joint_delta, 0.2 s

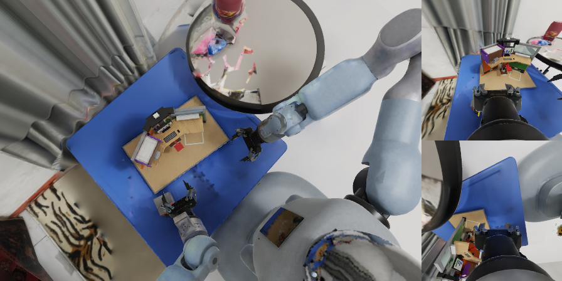R joints 35 28 -111 124 -117 21 -3, 300 -123 111, 19 45 -87, -93 38 0, 76. L joints 1 -28 82 -133 -82 -3 -59, 369 124 152, 68 -21 -70, -28 -96 2, 78. Camera 267 52 1304, 10 -11 -99, -73 -69 0

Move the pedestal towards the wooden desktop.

R500500500500500500500501 L548562530502590459548501
